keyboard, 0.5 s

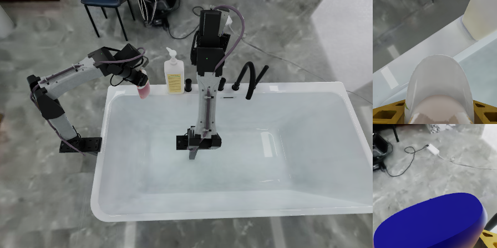R 112 475 531, 27 45 85, 95 1 -30, 53. L -218 708 508, 21 89 40, 86 3 -52, 39. Camera 1383, 1 94 35, 100 -1 0

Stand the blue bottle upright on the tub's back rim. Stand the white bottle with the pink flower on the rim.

R> a51 f15 s8 q3 x41 L> a9 f4 w48 e3 x39
